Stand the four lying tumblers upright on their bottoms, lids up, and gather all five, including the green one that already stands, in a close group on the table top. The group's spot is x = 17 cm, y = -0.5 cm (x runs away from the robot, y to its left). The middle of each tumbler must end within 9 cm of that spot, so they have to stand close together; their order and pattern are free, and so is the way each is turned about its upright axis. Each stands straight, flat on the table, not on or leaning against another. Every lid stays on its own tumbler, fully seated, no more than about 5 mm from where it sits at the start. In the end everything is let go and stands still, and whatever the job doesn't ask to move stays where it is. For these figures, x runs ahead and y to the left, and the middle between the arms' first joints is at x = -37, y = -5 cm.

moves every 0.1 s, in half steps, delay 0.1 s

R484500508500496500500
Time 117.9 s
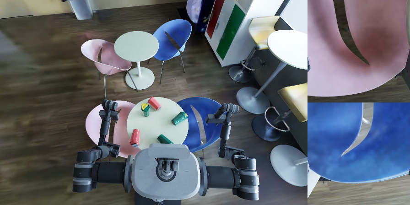C558 R623825396500600498600500497080e629805330 L408827403497600495600503496081e405806338

R468496513498490501500
R439494525496460508500
R417494535496434512500
R416492537498422513500
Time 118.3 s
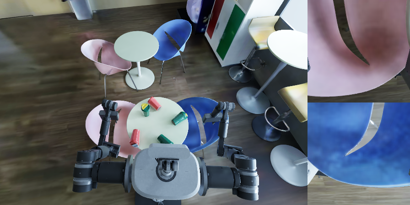C558 R614827400496600495598505517080e627803334 L408827403497600495600503496081e405806338

R419490536499416515500
R425490534500414517500
R427490534500414519500
R429490533503414520500
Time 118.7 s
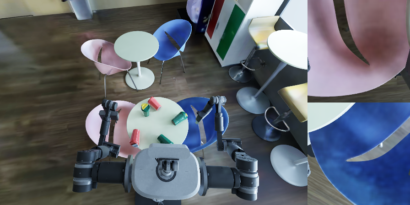C558 R597826407487599490567516572080e626797342 L408827403497600495600503496081e405806338

R429490533506416523500
R429490533508416525500
R427490534510416524500
R421490535510418524500
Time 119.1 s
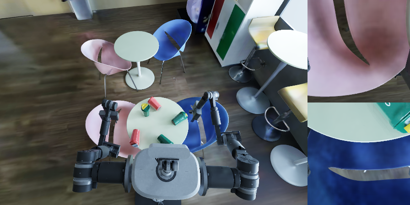C558 R579826415477596483498517598080e623787352 L408827403497600495600503496081e405806338

R417490537514420527500
R421494535513432525500
R429500533511444520500
R448502522506464513500
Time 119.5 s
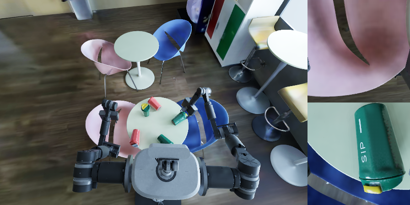C558 R562827423469592478447503585080e616779359 L408827403497600495600503496081e405806338

R468504513502484506500
R487500506501494502500
R498494501
R504494501
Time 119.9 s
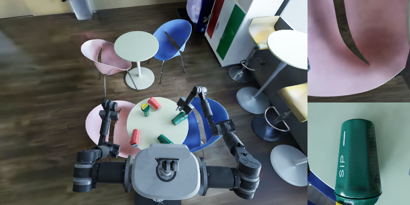C558 R557828424468592476441500581080e612775362 L408827403497600495600503496081e405806338

R504496501
R504494499
R504494499
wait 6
R491510492
R482520485
R475554477
R471584472
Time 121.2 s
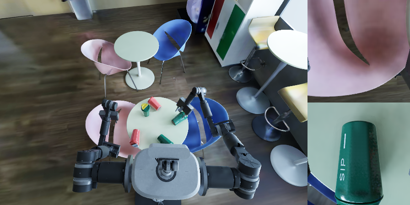C558 R556831423468592477441500581080e611776361 L408827403497600495600503496081e405806338

R482592479
R494592489499500498500
R501574496
R501554497
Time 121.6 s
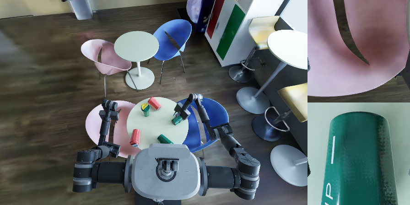C558 R553848420469592477441500581080e609782357 L408827403497600495600503496081e405806338

R500536500
R499524498
R500514500
R500508500
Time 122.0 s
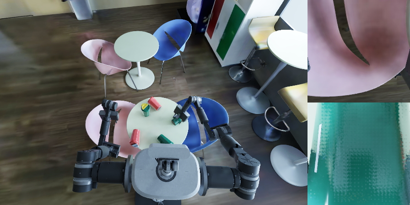C558 R553856420469592477441500581080e607782357 L408827403497600495600503496081e405806338

hold
hold
hold
hold
R500500500500500500460
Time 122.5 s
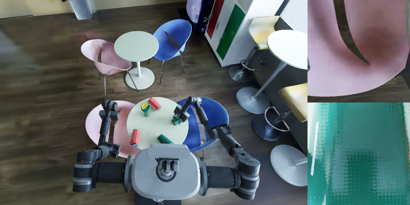C558 R553856420469592477441501581080e607782357 L408827403497600495600503496081e405806338

R500500500500500500460
R500500500500500500460
R500500500500500500460
R500500500500500500460
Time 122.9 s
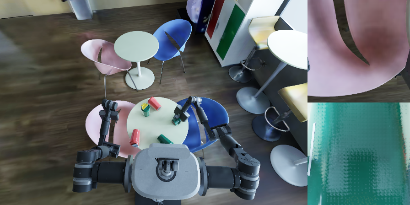C558 R553856420469592477441500581071e607782357 L408827403497600495600503496081e405806338

R495484498498502501490
R490468495498506501490
R466464486487538498490
R445470476472570499490
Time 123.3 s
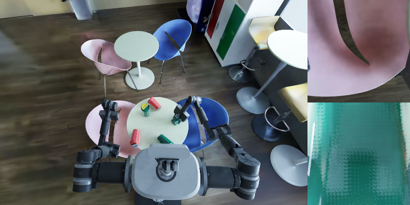C558 R551853419468592477448503585071e606783356 L408827403497600495600503496081e405806338

R432482468466578499490
R431488466461580498490
R426492464458578500490
R427496466455578498490
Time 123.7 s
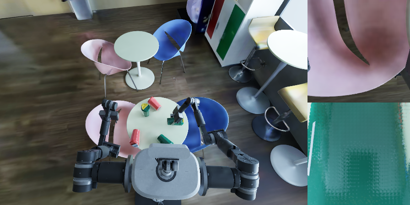C558 R539848414455586476505529596071e600789350 L408827403497600495600503496081e405806338

R424498465451578498490
R424496465449576499490
R424498465447572499490
R425498466444570498490
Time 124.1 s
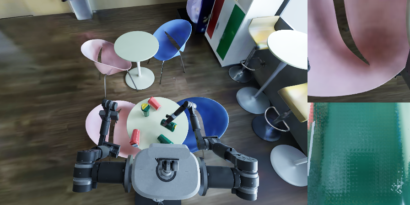C558 R524848407443578475555559560071e589794342 L408827403497600495600503496081e405806338

R428498468442568497490e459512467
R428498468440568497490e466512467
R435502470437564496490
R431500471434562499490
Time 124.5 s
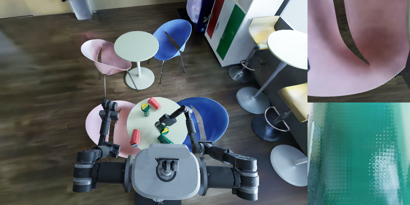C558 R510848400433569474573568494072e579796335 L408827403497600495600503496081e405806338

R432498475432562498490
R435498476429560497490e474502479
R440498480427556497490e487500487
R452504483427550497490
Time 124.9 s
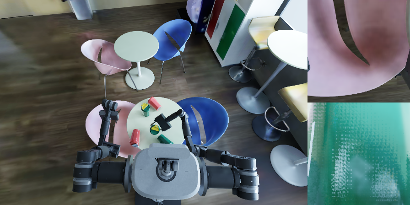C558 R496848395422557475553540425071e570796330 L408827403497600495600503496081e405806338

R462502494432544498490
R468500500439538500490
R487502513462524500490e521498518
R503504520484510501490e539502527
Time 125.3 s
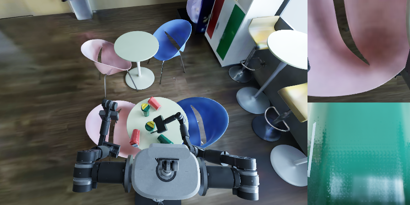C558 R490848395415547475530505405071e567794331 L408827403497600495600503496081e405806338

R515510514
R506502506
hold
hold
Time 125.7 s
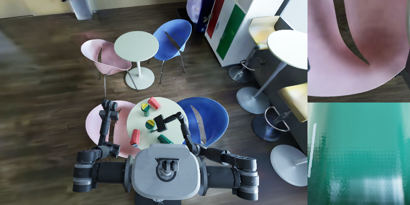C558 R491850397415546476527500404071e571794334 L408827403497600495600503496081e405806338

hold
R507502508
R516506516
R520514521501500497490
R520520521e535494528
R513518513e532498521
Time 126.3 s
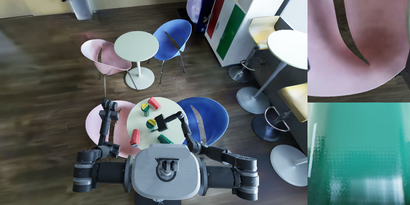C558 R493851400415546476528500404071e573793337 L408827403497600495600503496081e405806338

R512520504
R503510503
R501504502
hold
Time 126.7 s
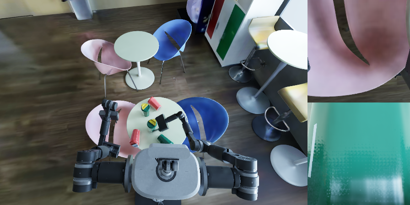C558 R495854401415547475528500404071e577792340 L408827403497600495600503496081e405806338

Re510504499
Re510504499
R504502499
hold
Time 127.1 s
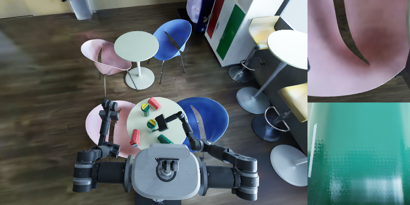C558 R494854401415547475528500404071e578792340 L408827403497600495600503496081e405806338

hold
hold
hold
hold
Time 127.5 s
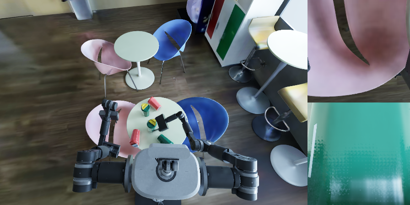C558 R494854401415547475528500404071e578792340 L408827403497600495600503496081e405806338

R501504502
R503506503
R505504502
R503504503
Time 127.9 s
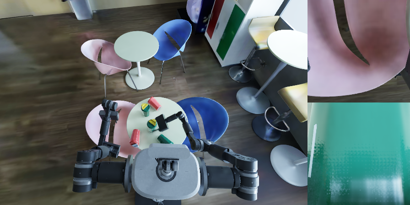C558 R495855401415547475528500404071e579792341 L408827403497600495600503496081e405806338

hold
Re511502501
Re510504499
R504502499
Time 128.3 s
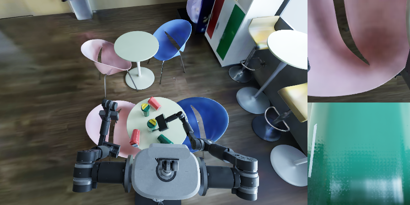C558 R495855402415547476527500404071e580792342 L408827403497600495600503496081e405806338

hold
hold
hold
R500500500500502500514
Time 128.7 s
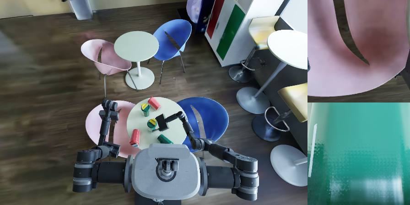C558 R495855402415547476527500404071e580792342 L408827403497600495600503496081e405806338

R500500500500502500509
R499500498500500500506
hold
hold
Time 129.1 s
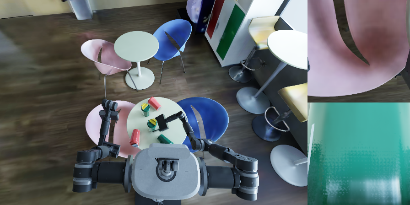C558 R495855401415547476527500404080e580792341 L408827403497600495600503496081e405806338

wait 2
R508500504
R515498506
R545488514
R572480524
